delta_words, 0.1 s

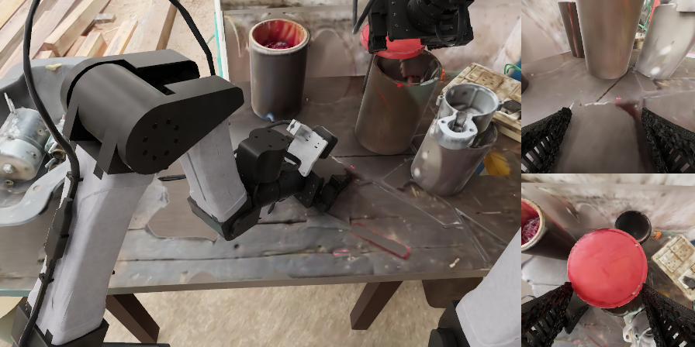R 216 337 521, -4 85 52, 100 0 7, 92. L 116 528 434, 76 31 57, 60 -4 -80, 93. Camera 548, -1 79 62, 100 1 0

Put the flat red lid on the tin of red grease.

R left 5 up 23 near 3 tipaway 3 close 4 L left 14 up 54 away 1 tipaway 6 ccw 2 tipright 6 open 1
